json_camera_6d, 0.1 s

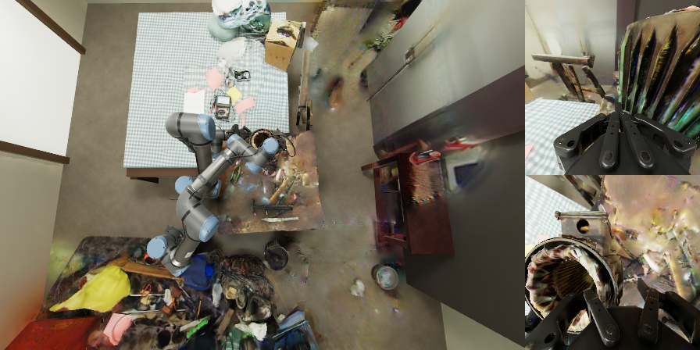R 42 -134 1247, 1 2 100, 49 87 -2, 75. L -53 -280 1368, 94 -8 34, 14 98 -15, 0. Camera 1391, 0 -15 -99
{"right": {"position": [0.042, -0.134, 1.247], "rotation": [0.870, -0.492, 0.004, 0.492, 0.870, -0.022], "gripper": 0.075}, "left": {"position": [-0.053, -0.280, 1.368], "rotation": [0.319, -0.186, -0.929, 0.139, 0.979, -0.148], "gripper": 0.000}}

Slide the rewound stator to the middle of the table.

{"right": {"position": [0.045, -0.128, 1.245], "rotation": [0.871, -0.490, 0.004, 0.490, 0.871, -0.028], "gripper": 0.075}, "left": {"position": [-0.050, -0.275, 1.366], "rotation": [0.317, -0.184, -0.930, 0.132, 0.980, -0.149], "gripper": 0.000}}
